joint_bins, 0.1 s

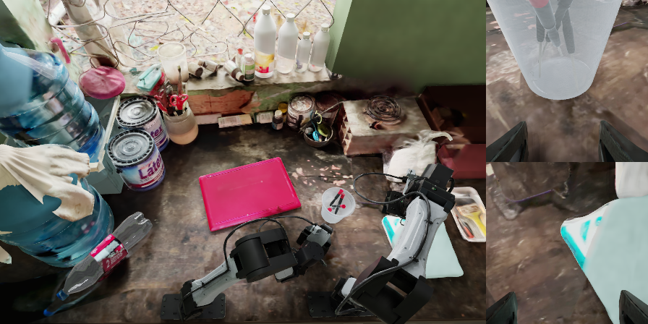R joints -39 76 71 -63 0 -15, 229 -414 203, 29 -23 -93, -42 -90 9, 70. L joints -72 132 51 61 -31 -10, 239 -215 21, 74 -60 -30, -63 -78 -1, 52. Camera -115 49 984, 57 2 -82, -1 -100 -3

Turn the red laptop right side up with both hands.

128 128 128 128 128 128 181 128 128 128 128 128 128 137
